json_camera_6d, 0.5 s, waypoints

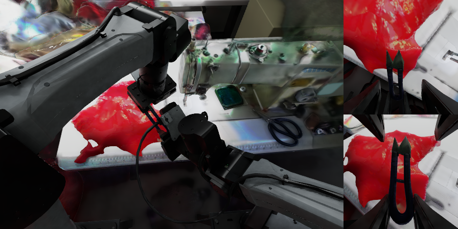R -22 43 507, -57 -28 77, 75 -57 34, 32. L -56 -33 485, -12 38 92, 77 -55 33, 58. Camera 564, 3 -49 -87
{"right": {"position": [-0.022, 0.043, 0.507], "rotation": [-0.340, -0.775, -0.533, 0.750, -0.565, 0.344], "gripper": 0.032}, "left": {"position": [-0.056, -0.033, 0.485], "rotation": [-0.631, -0.743, 0.222, 0.766, -0.552, 0.329], "gripper": 0.058}}

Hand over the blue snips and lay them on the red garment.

{"right": {"position": [-0.026, 0.031, 0.499], "rotation": [-0.315, -0.766, -0.561, 0.755, -0.560, 0.341], "gripper": 0.015}, "left": {"position": [-0.061, -0.023, 0.504], "rotation": [-0.641, -0.737, 0.214, 0.757, -0.561, 0.335], "gripper": 0.057}}
